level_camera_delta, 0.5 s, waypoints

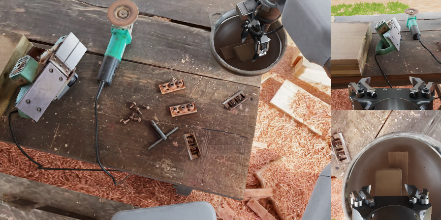R 274 819 543, 0 100 0, -34 0 94, 77. L -474 731 113, 20 59 78, 97 2 -26, 88. Camera 885, 0 93 37, 100 0 0

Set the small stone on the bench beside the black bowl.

R503504502500500499495
